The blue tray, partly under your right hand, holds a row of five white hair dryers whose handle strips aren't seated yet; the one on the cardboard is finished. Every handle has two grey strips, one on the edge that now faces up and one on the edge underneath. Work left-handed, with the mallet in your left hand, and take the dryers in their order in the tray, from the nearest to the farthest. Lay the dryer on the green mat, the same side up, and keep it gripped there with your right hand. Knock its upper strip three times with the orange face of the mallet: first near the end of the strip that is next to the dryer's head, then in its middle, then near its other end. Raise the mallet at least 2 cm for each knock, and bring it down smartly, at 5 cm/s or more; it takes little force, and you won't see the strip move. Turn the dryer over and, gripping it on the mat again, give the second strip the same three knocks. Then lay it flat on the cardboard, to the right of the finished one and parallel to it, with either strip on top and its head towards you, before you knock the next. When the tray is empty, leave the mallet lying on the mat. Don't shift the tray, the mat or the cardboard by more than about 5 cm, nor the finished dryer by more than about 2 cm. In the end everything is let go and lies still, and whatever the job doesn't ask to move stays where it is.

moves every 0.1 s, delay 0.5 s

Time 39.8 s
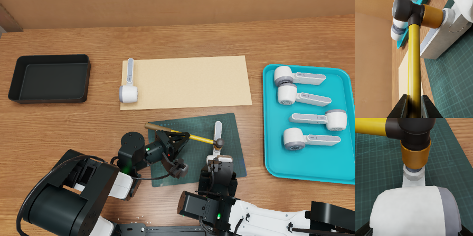C569 R526692289508561579599501489051 L505678308583527548490593465013

L501535502491502504490
L502503506500502501490
L502482508507501500490
L503472518510501499490
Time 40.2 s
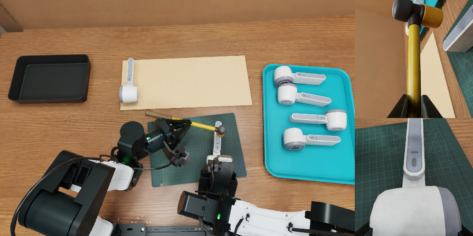C569 R526692289508561579599501489051 L506674316583523550492595469013

L504464530513500498490
L505461537514500498490
L504482529507501499490
L502506519500501501490
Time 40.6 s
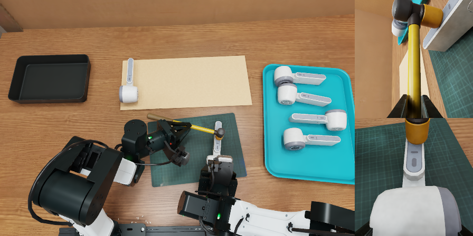C569 R526692289508561579599501489051 L506680316584528547490592463013

L501526508494502503490
L500536502491502504490
L501505505500502501490
L502481508508501500490
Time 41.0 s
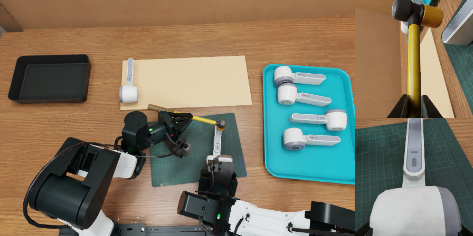C569 R526692289508561579599501489051 L507674324583523550492595470013

L499466508512500499490
L497452508515499498490
L496450508516498497490
L482460506512494498490
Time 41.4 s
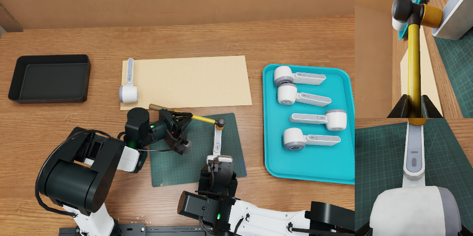C569 R526692289508561579599501489051 L507681325584528547491592462013

L468472504508490500490
L466478504506489500490
L464481504504488501490
L461486502502487501490
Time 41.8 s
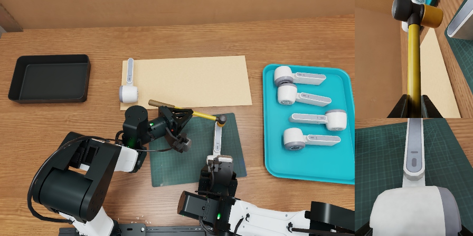C569 R526692289508561579599501489051 L508671326584521550493596472013

L457487502502486501490
L456486502503485501490
L455487501502485501490
L457488501502486501490
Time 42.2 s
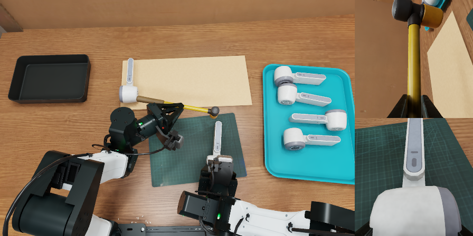C569 R526692289508561579599501489051 L498665327579517558496597476013

L457487501502486501490
L456488500502485501490
L458489500502486501490
L457489500501486501490
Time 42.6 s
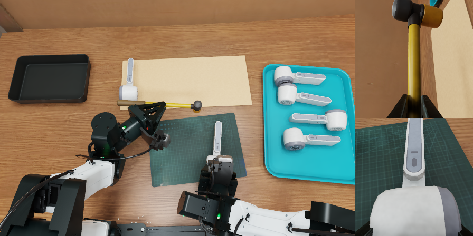C569 R526692289508561579599501489051 L484662327569518570500597475013

L456490500501486501490
L457488499501487501490
L458488498501487501490
L458488498502487501490
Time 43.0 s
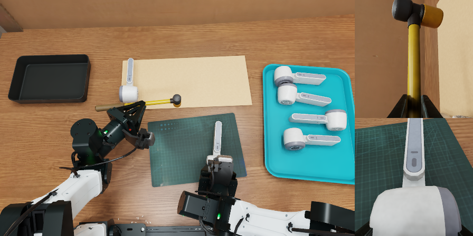C569 R526692289508561579599501489051 L470659327557517580504597476013

L460486499503488502490
R498498500500500502490 L460487498501488502490
R497494501501500503490 L459486499501488502490
R495491501501500505490 L459480501504489503490
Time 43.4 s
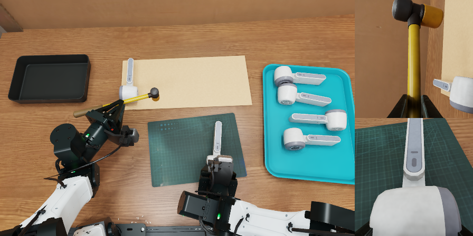C569 R526692289508561579599501489051 L455658327543520588508596475013

R493486502502500508490 L459477503505489504490
R491481502503500510490 L461475504505490504490
R490479503504500511490 L466476504504491504490
R490478505505500510490 L471477505504493504490
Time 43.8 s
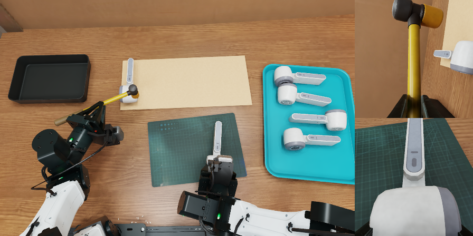C569 R526692289508561579599501489051 L441658325528522593514595474013

R492479506506500508490 L478478505504495504490
R492476507507501508490 L479479505504495504490
R492474508508501507490 L481481505503495504490
R493472509509501508490 L481482505503495504490
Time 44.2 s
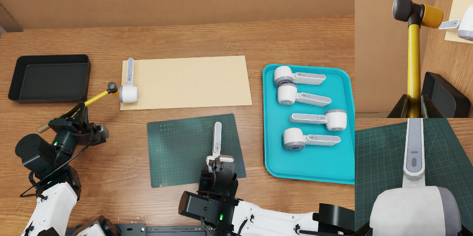C569 R526691288505564577599506489051 L429657324516522596517595475013

R493472510510502507490 L482482505503496504490
R494472510510502507490 L482483505503496504490
R495473510510502507490 L483484505503496504490
R495471511510502507490 L483485504502496503490
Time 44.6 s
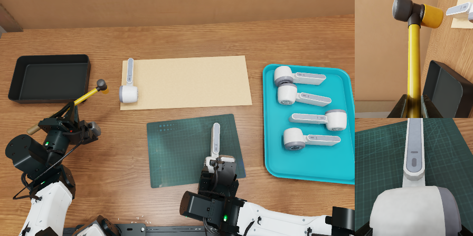C569 R524690288501565576599511490051 L424655324511522597518596477013

R496474510510502506490 L485484505502496503490
R496477509509502504490 L487484505503497504490
R497479509509502504490 L490484505503498504490
R497479510509502503490 L491485505503498504490
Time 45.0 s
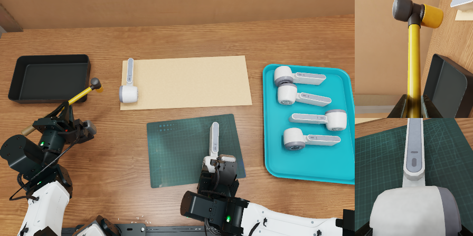C569 R523687288498565576598515490051 L421654324508521597518596478013

R497479510509502503490 L491485505503499504490
R497479509509502503490 L491485505503499504490
R497480509509502503490 L493487504502499503490
R498484508508502502490 L497494502
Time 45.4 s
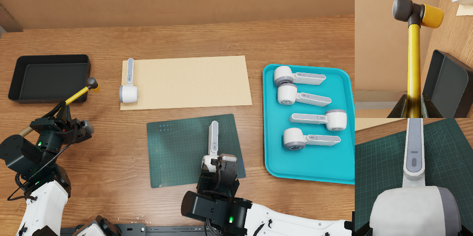C569 R523686288496564577598518490051 L419654324506522597519596478013

R499488506506502501490 L498498500
R499492504504501500490 L499498500
R498494503 L499498500
R497496502
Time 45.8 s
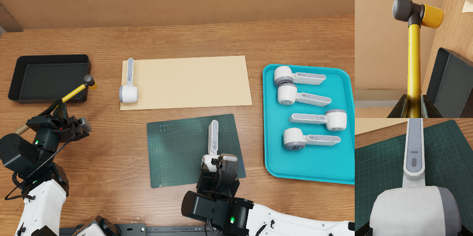C569 R523684289495562578597521490051 L418651325504520598517597480013

R497497501
R497499500
hold
hold
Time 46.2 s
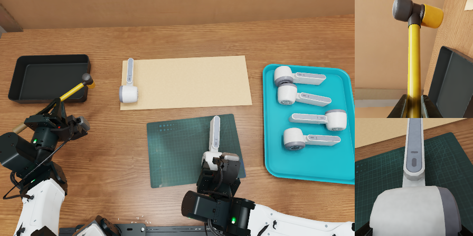C569 R523682290497558582597521490051 L417651325504520598516597480013

hold
hold
R494497506499502501490
R489493512500503502490
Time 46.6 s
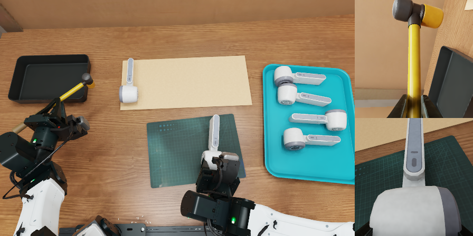C569 R522681290496557582597521490051 L417651325504520598516597480013

R482492520500503501490
R481496524499503498490
R479499527498500495490
R477502527497498493490
R476505527496495491490
R475507527495494491490
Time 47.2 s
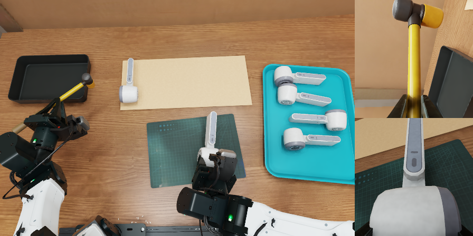C569 R518677294496556583596526488051 L417651325504520598516597480013

R474507527495493490490
R474507527495493490490
R473507527495493491490
R474507527495494491490
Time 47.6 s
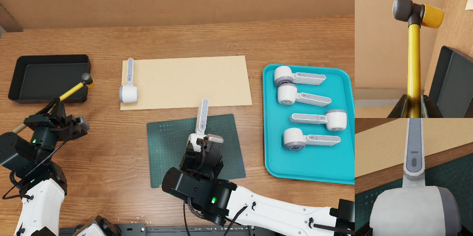C569 R510675304499555583596523486051 L417651325504520598516597480013

R474508527495494491490
R475509527495494490490
R475510527494493490490
R475510527494493490490
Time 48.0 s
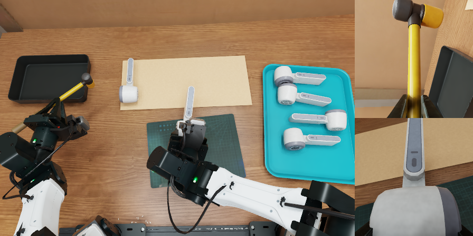C569 R501674314500557582598516490051 L417651325504520598516597480013

R475510527495494491490
R476511526495494491490
R484512517495495493490
R486513515495495494490
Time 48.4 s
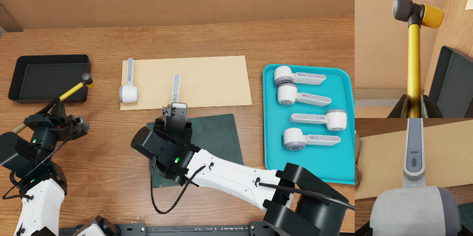C569 R492673324501558582599508493051 L417651325504520598516597480013

R487512514495496494490
R486512515495496494490
R490513512495497495490
R492514509496497496490
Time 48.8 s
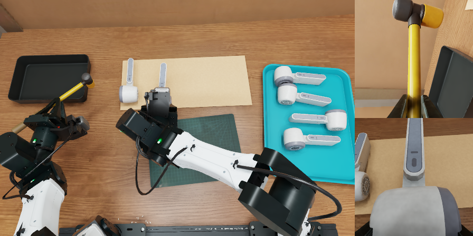C569 R483672333501559581600502497051 L417651325504520598516597480013

R493514508496497496490
R494514507495497496490
R495514507495498496490
R495514507496498497490
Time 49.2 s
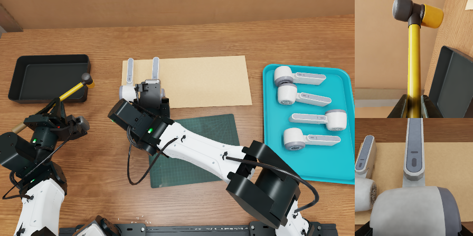C569 R479671338502560580600497500051 L417651325504520598516597480013

R495514506496498497490
R496515505495498497490
R498515503496498497490
R500515501496498498490
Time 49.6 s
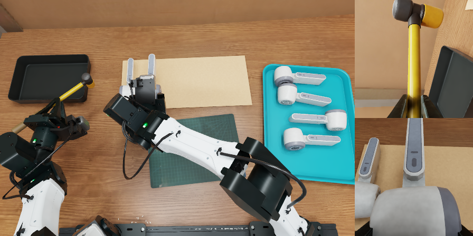C569 R477671340502560580600495501051 L417651325504520598516597480013

R501516500496499498490
R501516500496499499490
R501516500496499499490
R501514500496499499490
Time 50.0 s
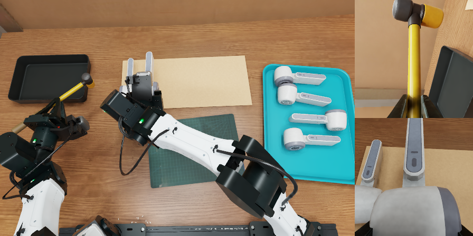C569 R475671342502560580600494502051 L417651325504520598516597480013

R500510500
R500505499
hold
hold
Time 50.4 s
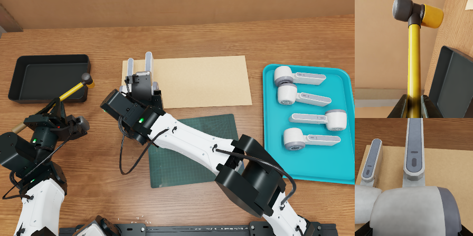C569 R475672342502561579600493503051 L417651325504520598516597480013

hold
hold
R500504505
R500509510501500501490
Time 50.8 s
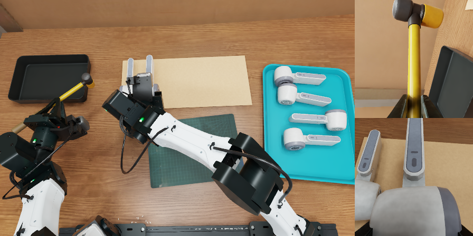C569 R475675342502563578600492504051 L417651325504520598516597480013

R500518517502500501490
R501523521502500501490
R502521514
R502521510
R499518507
R499517507
R500516506
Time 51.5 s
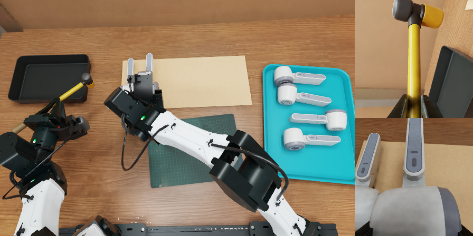C569 R475679347501561579600495503051 L417651325504520598516597480013

R501514504499499499490
R500512503
R499511502
R499511502499499500490
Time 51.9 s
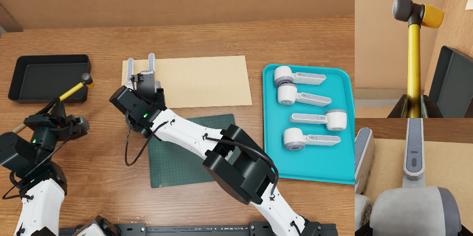C569 R475685350501561579600494503051 L417651325504520598516597480013

R500512501
R500511501
R499507501
R499505501
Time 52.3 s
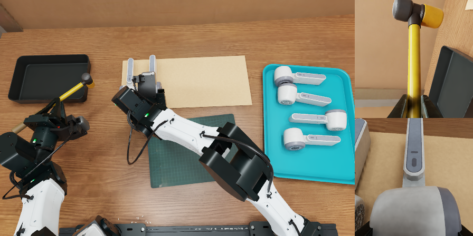C569 R476688351501562578600493504051 L417651325504520598516597480013

R500504501
R499503501
R500503501
R500503501
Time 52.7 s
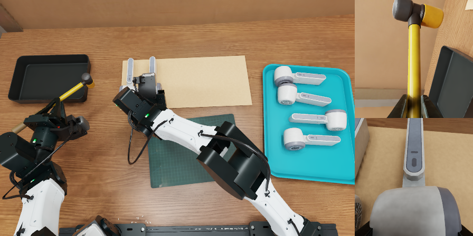C569 R476691351501563578600492504051 L417651325504520598516597480013

R500503500
R500503500
R501503499
R501502499
R501503499
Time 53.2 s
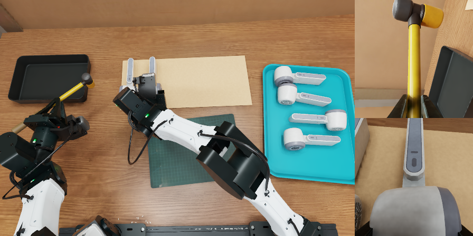C569 R475691352501563578600493504051 L417651325504520598516597480013

R501503499
R501502499
R501502499499500499515
R501502499499500499515
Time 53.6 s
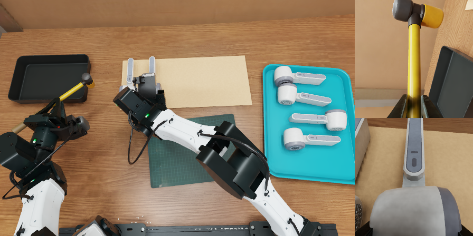C569 R475691352501563578600493504051 L417651325504520598516597480013

R501502499500500499511
R501502499
R501502499
R501502499
R500493500501500500500
R499484501502500502500
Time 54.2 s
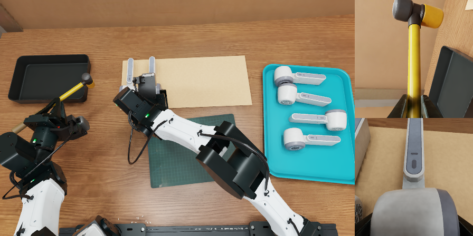C569 R475691352501563578600493504065 L417651325504520598516597480013

R498469501504500504500
R497455500505500506500
R499444499506500507500
R500434497507499508500
R510441494505496506500
R520453490502494502500
R530469488498490498500
R534477488496488496500
R536480487495486495500
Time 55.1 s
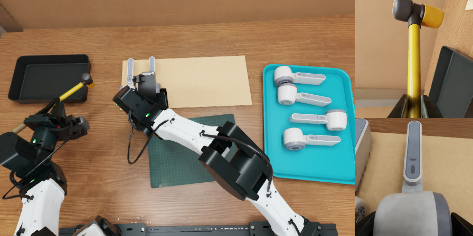C569 R475684352499561579600496505065 L417651325504520598516597480013

R533479487495485495500
R532479486495484496500
R531480486495484496500
R532482485495484495500
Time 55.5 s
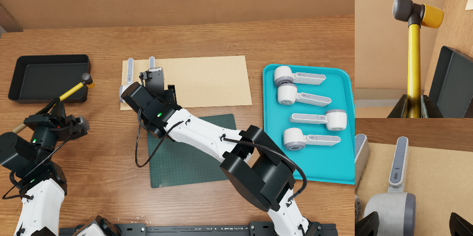C569 R486678348497563578599491511065 L417651325504520598516597480013

R532484484495484495500
R533486483494483494500
R533487483494483494500
R533487483494483494500 L508502499501503500490
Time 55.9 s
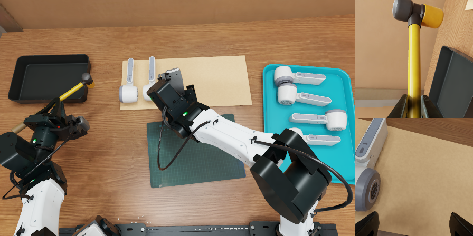C569 R500677344494570571596484523065 L417651325504520598516597480013

R532487483495483494500 L516505497501507500490
R532487483495482494500 L529509495501512500490
R532487483495482495500 L540515492500517500490
R532488483495482495500 L548521490499520500490
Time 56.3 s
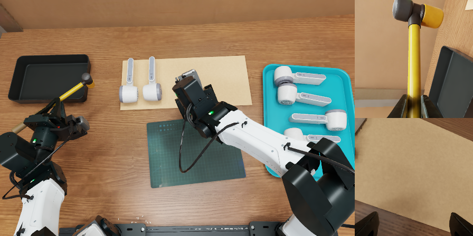C569 R514677340492576564591478536065 L417651325504520598516597480013

R532488483495482495500 L551523489499522500490
R531489483495482494500 L551523488499522501490
R531489483495482494500 L551523487499522501490
R531489484495481494500 L551525487498522501490
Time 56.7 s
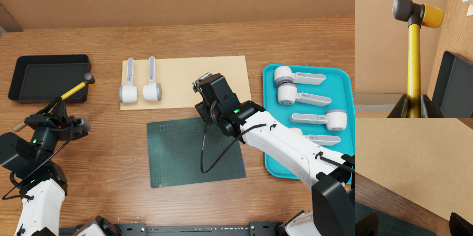C569 R528677335493582556583474550065 L421650325511517598514597481013

R532489484496481495500 L550525486498522500490
R531489485496481495500 L549527486498522500490
R531490484496481494500 L549527485498521500490
R531491484496481494500 L549528484497521500490
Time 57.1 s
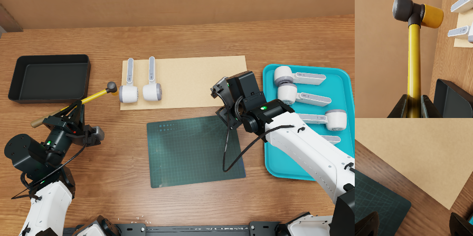C569 R542676330494588547573471562065 L435653323531516594509598480013

R532490485497481494500 L549527483497521500490
R533490486496481494500 L542525484498518500490
R532489486496481494500 L536523485498516500490
R532489488497481494500 L524521487496510500490
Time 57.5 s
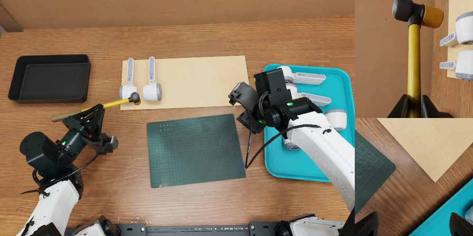C569 R556676326497592538562472573065 L449656322551515585504598480013

R532486492499481494500 L515517488496506500490
R533486493499481494500 L509514490497503500490
R533486494499481494500 L507515490496503499490
R534487495499481493482 L507515490496503499490
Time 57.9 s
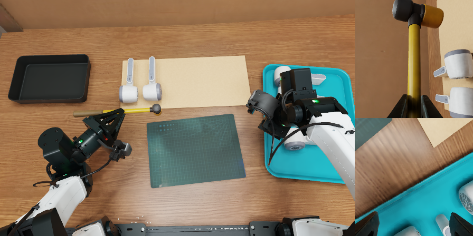C569 R570677320501596528549475584065 L461660320566514574499598481013

R535489495499482492482 L507515490496503499490
R524490498500486494491 L506512492497502500490
R522491498500487494500 L504506495
R520492499499488495500 L502503498
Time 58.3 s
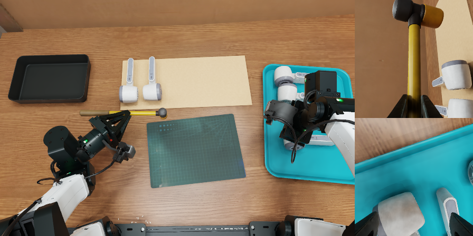C569 R583678315505598520535480591065 L463660319568515572498598481013

R522493498499490495500 L501502499
R517493499499491495500 L501502499
R514492500500492496500
R512492501500493496500
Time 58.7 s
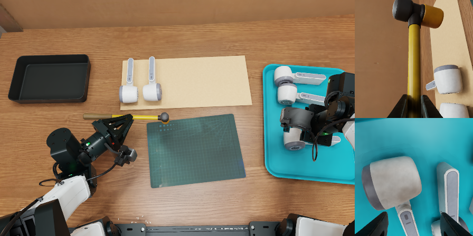C569 R593677312508598518521481596048 L465663317569516570498598479013

R512492501500495497500
R511492502501495497500
R510492502501496497500
R510492502501496498500
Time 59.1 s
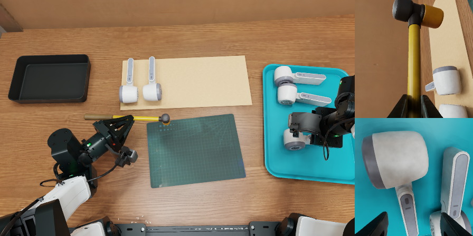C569 R599678310511598515513483598048 L465664317570517570498598479013

R510492502501496498500
R507492503502497498500
R504491505502498498500
R502491505
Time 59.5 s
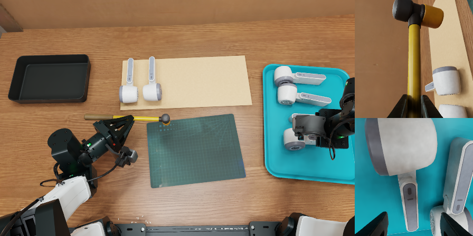C569 R602678309513598514509485599048 L465664317570517570498598479013

R501491505
R501491505
R501491505503499500500
R500492505
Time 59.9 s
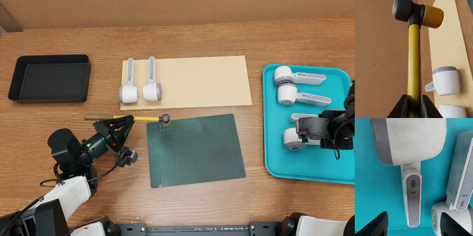C569 R604679308514598513506487599048 L465664317570517570498598479013

R500494503
R499496501
R499497500
R499497500
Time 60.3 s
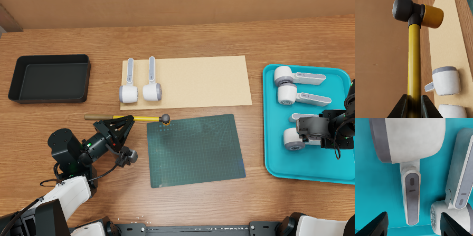C569 R605678309515598513506486599048 L465664317570517570498598478013

R500497500
R500498501
hold
hold
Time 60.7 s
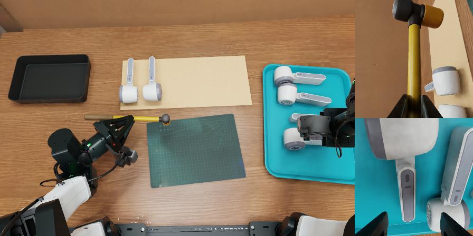C569 R605677309515598514505485599048 L465664317570517570498598478013

hold
R498506500498500501500
R498511500497499502500
R497523499493499503500
R495533498489498505500
R495530497490499505500
R496527499491499504500
R497523501493499503500
R497525501492499503500
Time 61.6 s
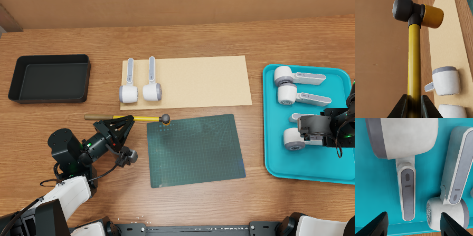C569 R605678309514598513505486599048 L465664317570517570498598478013

R497522500493499503500
R498519501495499502500
R498516501496499502500
R498516501495499502500
